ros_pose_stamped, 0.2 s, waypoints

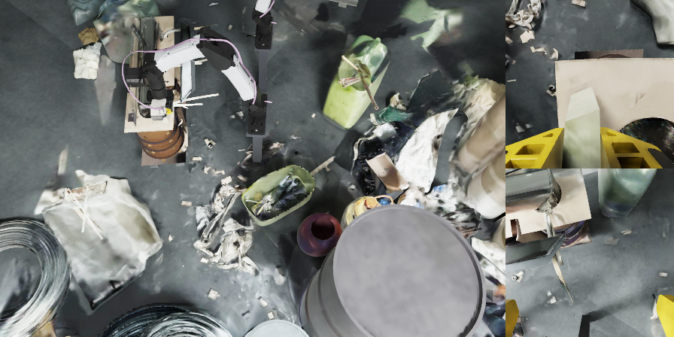R 279 -274 718, 50 0 -87, -1 -100 -1, 94. L 368 295 480, -1 18 -98, 99 13 2, 23. Camera -50 1163 1759, 3 -45 -89, -100 -7 0
right_pose: {position: {x: 0.2787, y: -0.2745, z: 0.7182}, orientation: {x: -0.966, y: 0.009, z: -0.257, w: 0.004}}
right_gripper: {position: 0.0944}
left_pose: {position: {x: 0.3684, y: 0.2946, z: 0.4803}, orientation: {x: -0.655, y: -0.750, z: -0.066, w: 0.064}}
left_gripper: {position: 0.0226}

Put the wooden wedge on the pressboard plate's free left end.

right_pose: {position: {x: 0.2787, y: -0.2744, z: 0.7183}, orientation: {x: -0.966, y: 0.009, z: -0.257, w: 0.004}}
left_pose: {position: {x: 0.3677, y: 0.2967, z: 0.4831}, orientation: {x: -0.652, y: -0.752, z: -0.074, w: 0.068}}
left_gripper: {position: 0.0000}
